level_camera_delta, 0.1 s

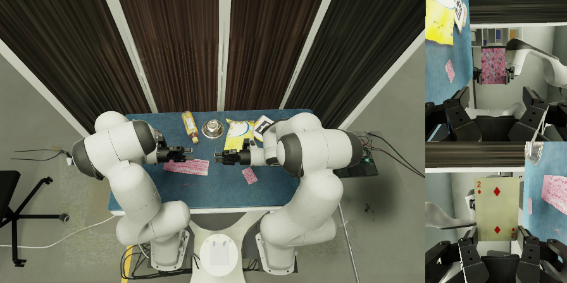R 18 1004 460, -100 0 -2, 0 100 0, 52. L -104 998 476, 100 -1 1, -1 -100 -1, 74. Camera 1189, 0 88 48, 100 0 0

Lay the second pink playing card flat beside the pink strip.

R500500500500500500490 L546505514499500501500
